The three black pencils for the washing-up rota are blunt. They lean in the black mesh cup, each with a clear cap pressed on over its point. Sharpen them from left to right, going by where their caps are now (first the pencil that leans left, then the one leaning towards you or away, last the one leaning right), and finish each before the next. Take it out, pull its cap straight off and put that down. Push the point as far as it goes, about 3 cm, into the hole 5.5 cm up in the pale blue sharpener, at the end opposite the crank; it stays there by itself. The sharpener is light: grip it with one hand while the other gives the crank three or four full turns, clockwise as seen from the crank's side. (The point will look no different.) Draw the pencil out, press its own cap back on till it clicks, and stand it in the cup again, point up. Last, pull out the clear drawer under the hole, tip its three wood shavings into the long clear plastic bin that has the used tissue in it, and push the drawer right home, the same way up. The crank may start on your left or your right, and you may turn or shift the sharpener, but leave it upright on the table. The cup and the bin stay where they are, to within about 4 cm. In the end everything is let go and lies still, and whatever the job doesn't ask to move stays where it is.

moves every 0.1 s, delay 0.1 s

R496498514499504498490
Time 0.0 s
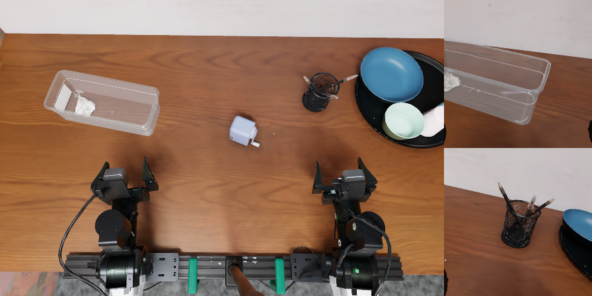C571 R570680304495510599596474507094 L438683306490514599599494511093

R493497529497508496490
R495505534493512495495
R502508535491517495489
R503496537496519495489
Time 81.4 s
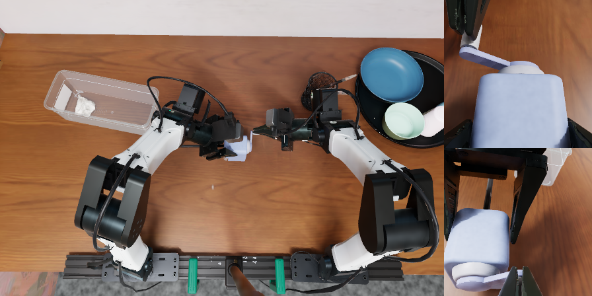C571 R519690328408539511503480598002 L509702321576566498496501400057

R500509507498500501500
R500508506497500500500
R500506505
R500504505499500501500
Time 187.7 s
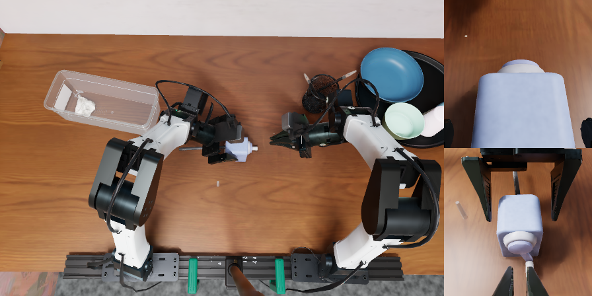C571 R531694321411546501500498600008 L510712323575565495493500400083

L500500500500500500460
L500500500500500500460
L500500500500500500460
L500500500500500500460
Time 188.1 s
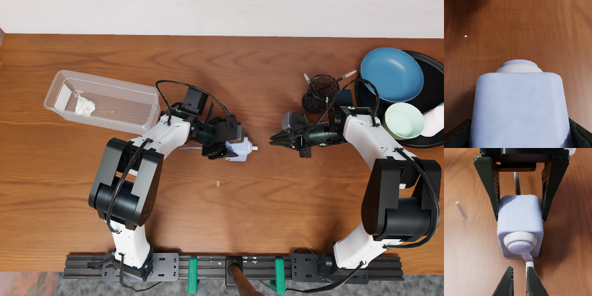C571 R531694321411546501500498600008 L510712323575565495493500400057

L500500500500500500460
L500500501500500500460
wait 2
L501477504503500499490
L503454508506500498490
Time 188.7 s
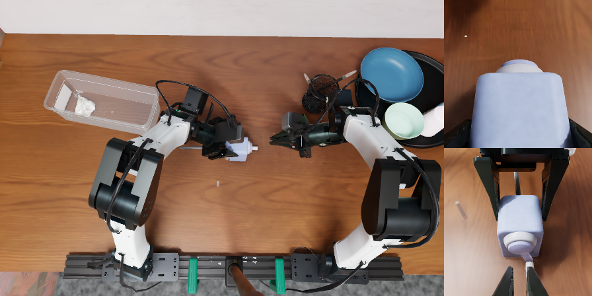C571 R531694321411546501500498600008 L510712323575566494493500400057

L503443509508500497490
L505435512511500496490
L506449512510500495490
L506469509508500495490
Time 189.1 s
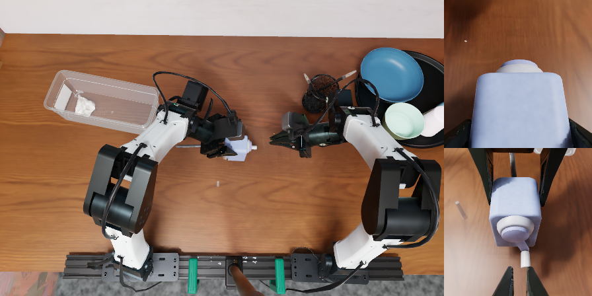C571 R531694321411546501500498600008 L509702323574567494493499400057

L504484505504500496490
L504489504503500497490
L504491503502500497490
L503494503502500497490
L503497502
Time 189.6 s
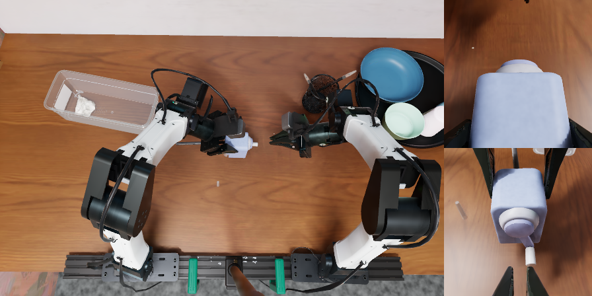C571 R531694321411546501500498600008 L509702323574567495493500400057

L503500501500500498490
L503500500
L503497501
L503494501
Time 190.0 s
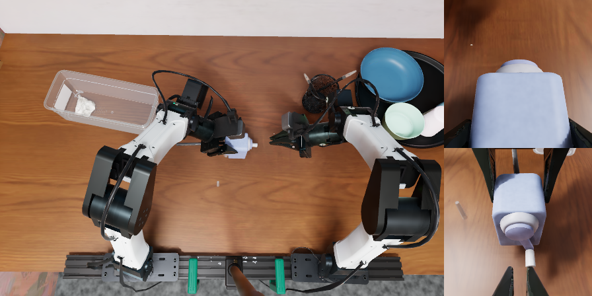C571 R531694321411546501500498600008 L509704323574568495494499400057

L503493501501500497490
L503493502501500497490
L504492502501500497490
L504492502501500497490
L504492502501500497490
L504492502501500497490
L504492502501500497490
L504492502501500497490
L503492501501501497490
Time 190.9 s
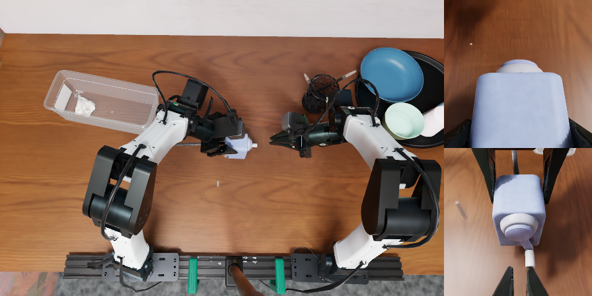C571 R531694322411546501500498600008 L509704323574567495494499400057

L503493501
L503493501
L503493501
L502493501
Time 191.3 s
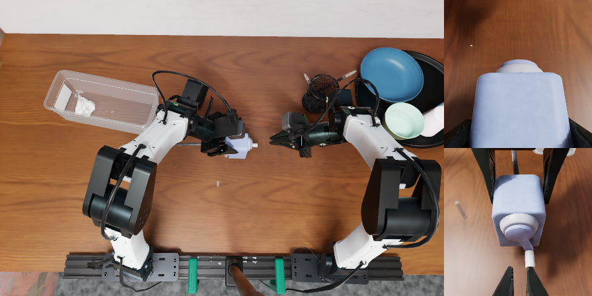C571 R531694322411546501500498600008 L509704323574567494494499400057

L502494501
L502494501
L502493501
L502493501
L502494501
L502494501
L502494501
L502494501
L502494501
L502494502
L502494502
L501495502
L501495502
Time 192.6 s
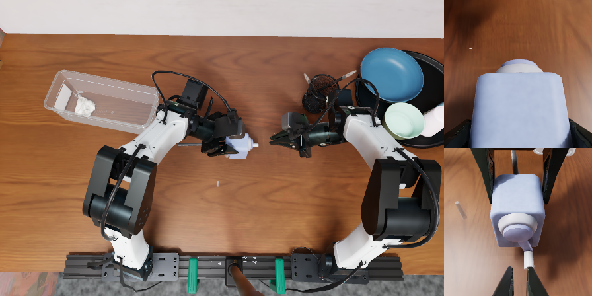C571 R531694322411546501500498600008 L510704323575566494493499400057

L501496502
R494500518506505504500 L501495503
R488500535512509508500 L501496502
R481510528501506508500 L501496502
R477523513486501506500 L501496503
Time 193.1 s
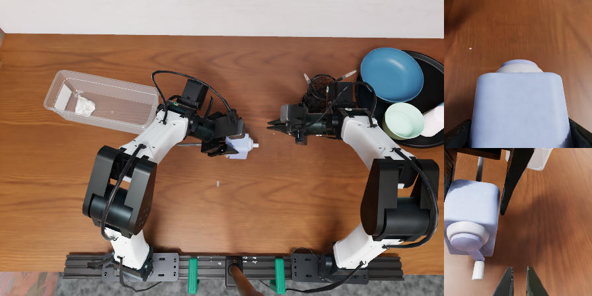C571 R528691334409539515505475597008 L510704323575566494493499400057

R484524505484500504500 L501496502
R493513505491501502500 L501496502
R500508498494502500500 L501496502
R502514493495501498500 L501496502
